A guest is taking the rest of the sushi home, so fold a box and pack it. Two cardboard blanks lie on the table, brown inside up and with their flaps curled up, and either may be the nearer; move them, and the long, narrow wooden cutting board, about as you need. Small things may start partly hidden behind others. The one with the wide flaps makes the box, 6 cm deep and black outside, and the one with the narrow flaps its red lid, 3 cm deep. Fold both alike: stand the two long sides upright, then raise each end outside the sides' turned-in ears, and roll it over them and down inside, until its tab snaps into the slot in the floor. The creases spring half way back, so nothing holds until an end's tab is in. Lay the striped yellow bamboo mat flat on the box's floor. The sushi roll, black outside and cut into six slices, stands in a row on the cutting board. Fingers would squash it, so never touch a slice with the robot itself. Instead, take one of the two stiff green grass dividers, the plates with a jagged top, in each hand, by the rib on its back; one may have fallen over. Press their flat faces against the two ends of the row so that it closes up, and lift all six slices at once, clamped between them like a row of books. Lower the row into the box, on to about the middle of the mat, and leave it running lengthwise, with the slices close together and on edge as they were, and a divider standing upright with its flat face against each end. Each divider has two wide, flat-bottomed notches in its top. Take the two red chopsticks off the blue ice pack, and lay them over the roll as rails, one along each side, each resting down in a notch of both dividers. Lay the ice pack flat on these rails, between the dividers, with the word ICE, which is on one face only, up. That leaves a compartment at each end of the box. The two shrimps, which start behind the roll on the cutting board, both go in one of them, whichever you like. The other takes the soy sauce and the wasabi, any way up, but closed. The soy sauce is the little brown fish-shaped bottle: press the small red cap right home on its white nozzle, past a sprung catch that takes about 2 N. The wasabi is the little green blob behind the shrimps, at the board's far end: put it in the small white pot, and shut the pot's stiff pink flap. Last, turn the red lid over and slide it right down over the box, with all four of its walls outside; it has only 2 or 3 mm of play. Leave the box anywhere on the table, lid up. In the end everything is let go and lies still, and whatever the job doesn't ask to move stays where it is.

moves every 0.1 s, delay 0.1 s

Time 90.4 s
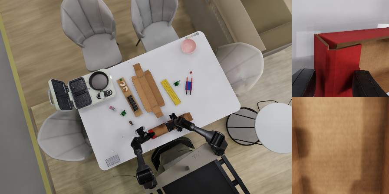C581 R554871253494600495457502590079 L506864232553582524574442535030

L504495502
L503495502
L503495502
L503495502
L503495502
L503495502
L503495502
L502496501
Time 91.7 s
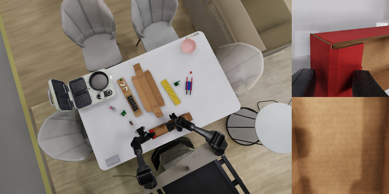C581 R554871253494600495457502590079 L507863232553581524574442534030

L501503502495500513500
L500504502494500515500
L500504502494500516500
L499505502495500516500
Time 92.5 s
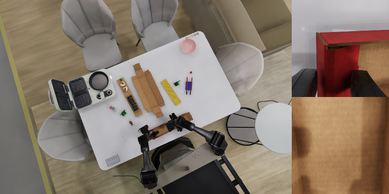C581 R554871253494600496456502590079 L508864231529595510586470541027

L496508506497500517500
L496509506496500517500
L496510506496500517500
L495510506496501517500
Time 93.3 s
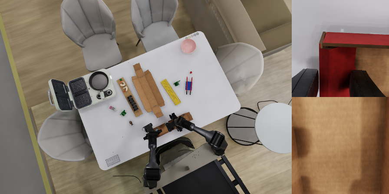C581 R554871253494600496457502590079 L508866231503600498590498543025

L495506506503502503500
L495506507503502503500
L495506507503502503500
L495506507503502503500
L495506507503502503500
L495506507503502503500
L495506507503502503500
L495506506503501503500
L496505505503501503500
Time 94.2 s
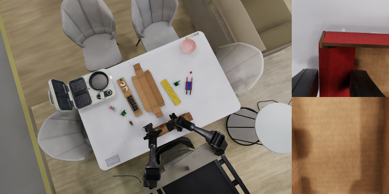C581 R554871253494600495458502591079 L508866231502600498591499542025

L496503504502500502500
L497502504
L497502503
L497503503
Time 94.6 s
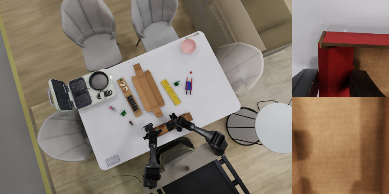C581 R554871253494600495459502591079 L508867231501600498591500541025

L497502503
L497502503
L497502504
L497502504
L497502503
L497502503
L496503503502501501493
L495503503502501501493
L494503502502500501492
L494503502502500501494
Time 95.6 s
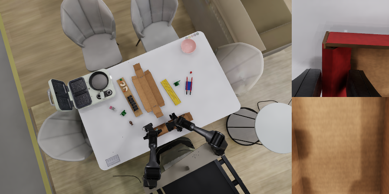C581 R554871253494600495458502591079 L507867231501600498591500542019

L494503502502501500492
L494503501502501500494
L494504501502501500495
L493504501
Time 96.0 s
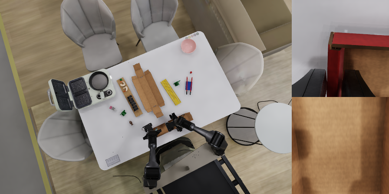C581 R554871253494600495458502591079 L506867231500600498591501542011

L494503501502501501490
L495503501502501501491
L495503501502501501492
L495503501502501501492
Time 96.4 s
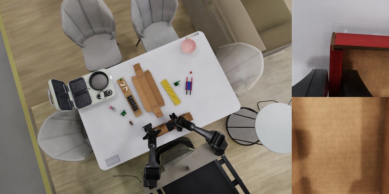C581 R554871253494600495458502591079 L506867231501600498591500542009

L495503502
L495503501
L495502501
L495503501
L495503501
L495503501
L495503501
L495503501
L496502501
L496503501
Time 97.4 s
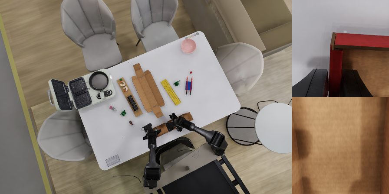C581 R554871253494600495458502591079 L506867231501600499591500542009

L496503501
L496503502
L496502502
L496502501
R500500500500500500514 L496503501
L496503501
L496502501
L496502501
L495503501
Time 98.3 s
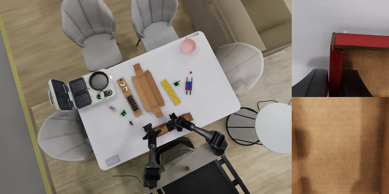C581 R554871253494600495458502591082 L506867231501600499591500542009

L495503501
R512497506499500503500 L496503501
R523494511499500505500 L496503501
R533491514498501507500 L495503501
R538487518498502508500 L495503501
R535486518499501509500 L495502501
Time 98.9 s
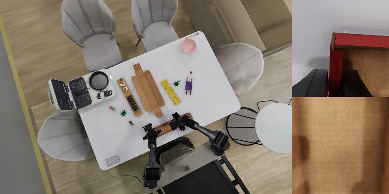C581 R561870255490599493457502590082 L506867231501600499591500541009

R530485518500501509500 L495502501
R519487513501500507500 L495503501
R515490512501500505500 L495503501
R514493511501501503500 L495502501
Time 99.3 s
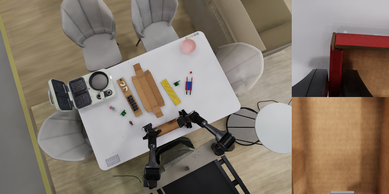C581 R571868259483598491458502591082 L506867231501600499591500540009

R514494511501501503500 L495502501
R510494509 L495503501
R507494508 L495503501
R506494508 L495503501
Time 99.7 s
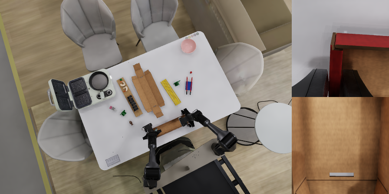C581 R575868261482598490457501590082 L506867231501600499591500540009

R507494508 L495502501
R507494508 L495502501
R508494507 L495502501
R508495507 L496502501
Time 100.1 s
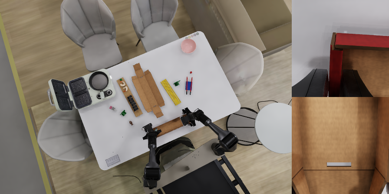C581 R578867263482598491457500590082 L506867231501600499591500540009

R506495505 L496502501
R503495504 L495502501
R500495503 L495502501
R500494503 L495503501
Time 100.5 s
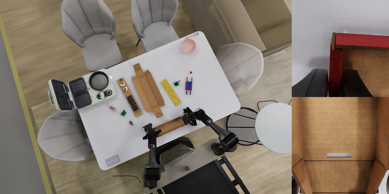C581 R579867264482598491457500590082 L506867231501600499591500540009

R500494503 L496503501
R500495503 L496502501
R500495503 L495502501
R500495503 L495502501
R500495503 L495502501
R499495503 L496502501
R499495503 L496502501
R499497502 L495503501
R499497502 L495502501
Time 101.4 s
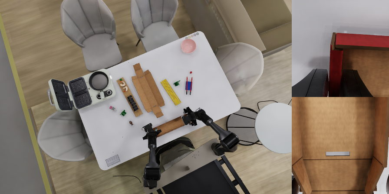C581 R579867264481598492458499591082 L506867231501600499591500540009

R499497502 L495502501
R499497502 L496502501
R499497502 L496503501
R499497502 L495503501
R499497501 L495502501
R499498501 L495502501
R499498501 L496502501
L496502501
L495502501
R500499500500500500483 L495502501
R501499499500500499483 L495503501
R502499499500500499472 L496502501
R503499498500500500480 L496502501
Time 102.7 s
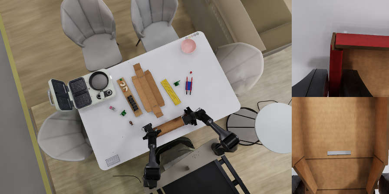C581 R579866264480598492458499591067 L506867231501600499591500541009

R503499497500500500472 L496502501
R504500497500500499481 L496502501
R501502495500500499485 L496502501
R499502494499500499493 L496502501
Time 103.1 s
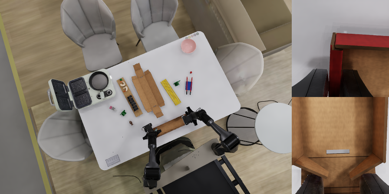C581 R580865265480598493458498591030 L506867231501600499591500541009

R496502494499500499491 L496502501
R495502494499500499494 L496502501
R495502494 L496502501
R497502496 L496502501
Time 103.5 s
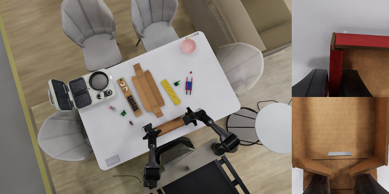C581 R579865264480598493458498591020 L506867231501600499591500541009

R498502497 L496502501
R498503497 L495502501
R505490500 L496502501
R512478503500501499500 L496502501
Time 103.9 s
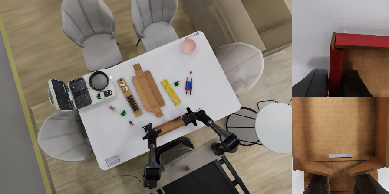C581 R579865263480598492459499591020 L506867231501600499591500541009

R514476504500507498500 L496502501
R515481505500512497500 L496502501
R513490504499519496495 L496502501
R512495504499522495495 L496502501
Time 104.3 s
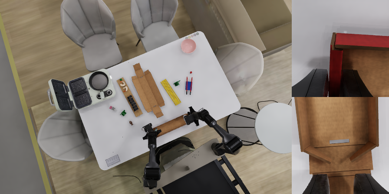C581 R582858265480598494465498594019 L506867231501600499591500541009

R510497504499524495495 L495502501
R510498504500525495500 L496502501
R511499504499525495500 L497502501
R511500503499524495500 L497502501
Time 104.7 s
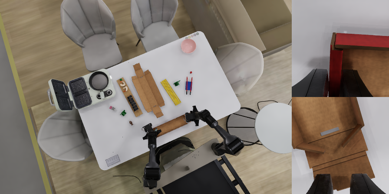C581 R585856266483598499490499600014 L506867231501600499591500541009

R511501503498524495495 L497502501
R512502503498524495495 L496502501
R512504503498524496500 L496502501
R512504504498524496500 L497502501
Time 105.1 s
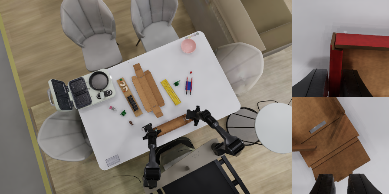C581 R587856267486599501514501599010 L506867231501600499591500541009

R512506504497524497500 L497502501
R512507504496525497500 L497502501
R513509504496525497500 L497502501
R513510503496524497500 L497502501
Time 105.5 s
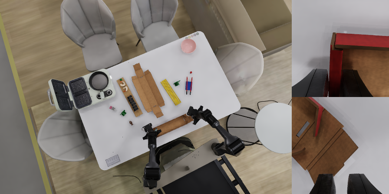C581 R590856269487599502543504590009 L506867231501600499591500541009

R513512502495524497500 L496502501
R512512502495524497500 L496502501
R512513503495524497500 L497502501
R512513503495524497500 L497502501
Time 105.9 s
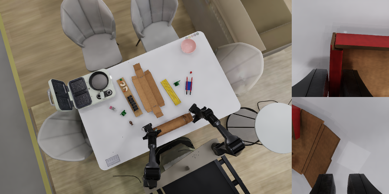C581 R593857270489599501566507575009 L506867231501600499591500541009

R512513503495524497500 L497502501
R511513503495524497500 L497502501
R510516502495522498490 L497502501
R509518502495520499490 L496502501
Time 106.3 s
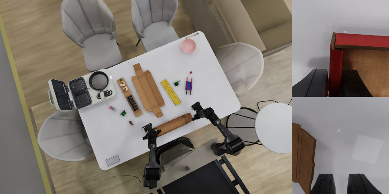C581 R596859271490600500581508558009 L506867231501600499591500541009

R506519501495513500500 L496502501
R503518501497507501500 L497502501
R501517501498503501500 L497502501
R501517500 L497502501
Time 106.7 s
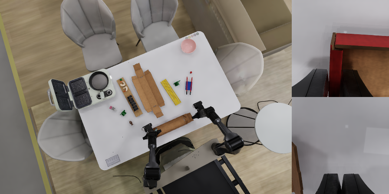C581 R598863270489599496590512542000 L506867231501600499591500541009

R501516500499501501500 L497502501
R501516500 L497502501
R501514500 L496502501
R502511500 L496502501
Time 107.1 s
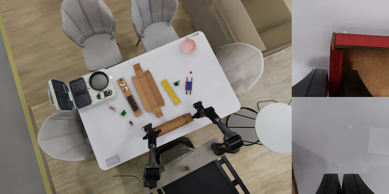C581 R598866270487599495590514541000 L506867231501600499591500541009

R502509500 L497502501
R502507500 L497502501
R502507500 L497502501
R502507499 L497502501
R502507499 L496502501
R502507499 L496502501
R502507500 L497502501
R502507500 L497502501
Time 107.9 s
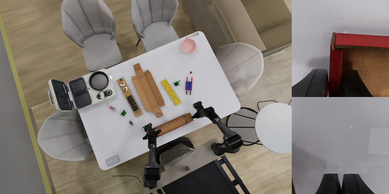C581 R598867271487599495590514541000 L506867231501600499591500541009

R502506500 L497502501
R502505500 L496502501
R502504499 L496502501
R501503499 L497502501
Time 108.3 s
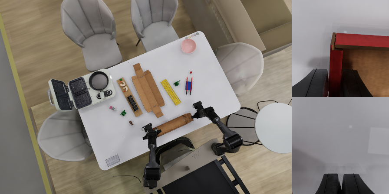C581 R598868270487599495590514541000 L506867231501600499591500541009

R501502500 L497502501
L497502501
L497502501
R494501497498499503500 L497502501
R488502494496499507500 L496502501
R486500493495499511514 L496502501
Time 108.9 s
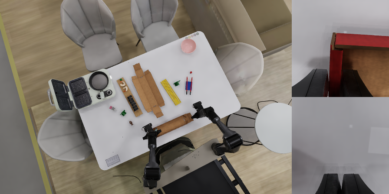C581 R597868270486599494590515541000 L506867231501600499591500541009

R487498493494500513506 L497502501
R489496494493500514500 L497502501
R489495495493500515500 L497502501
R490494493492499516508 L497502501
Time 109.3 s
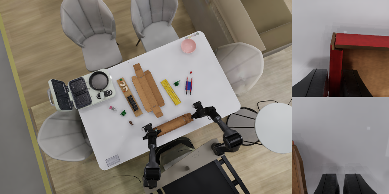C581 R594868269474596490587527540003 L506867231501600499591500541009

R490494490491499516508 L497502501
R489495489490499516512 L496502501
R489495488490498517508 L496502501
R486493487490498517512 L497502501
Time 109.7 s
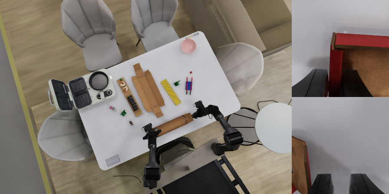C581 R592867269458589485581545538014 L506867231501600499591500541009

R483491486490498516509 L497502501
R480489484490498514510 L497502501
R477488483491499512507 L496502501
R477489482492499509500 L496502501
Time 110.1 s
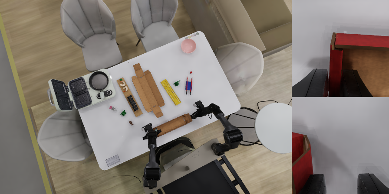C581 R588867268447582480575556535028 L506867231501600499591500541009

R477491482493499507500 L497502501
R477492481494498505500 L497502501
R476492481495498504500 L497502501
R476492481495499502500 L497502501
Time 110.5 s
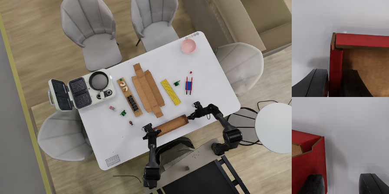C581 R584866266444580478572560535030 L506867231501600499591500541009

R477491482496500500500 L497502501
R478490483497500499500 L497502501
R479489484498500499500 L497502501
R484491485 L496502501
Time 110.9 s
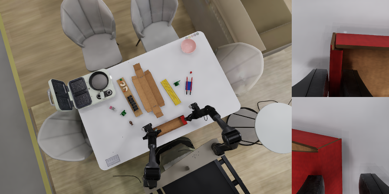C581 R579866264446581478574558534030 L506867231501600499591500541009

R486493486498499497500 L496502501
R487495486499499494500 L497502501
R488497487501499491500 L497502501
R491498489502499488500 L497502501
